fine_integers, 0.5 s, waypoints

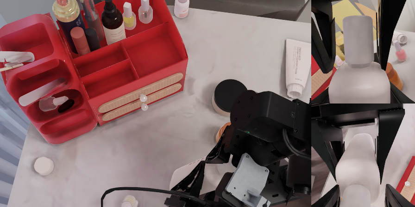R 48 -121 182, -1 51 -86, 64 67 39, 49. L 43 -103 150, 79 -62 -2, -55 -68 -49, 47. Camera -39 24 829, 34 -8 -94, -23 -97 0
4806,-12138,18204,-9606,-26903,-7320,4865,4277,-10320,14985,18073,-12079,21145,4708

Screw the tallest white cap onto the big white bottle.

5351,-12234,18866,-283,-30366,-8435,4888,4704,-9726,14862,18479,-11935,21339,516
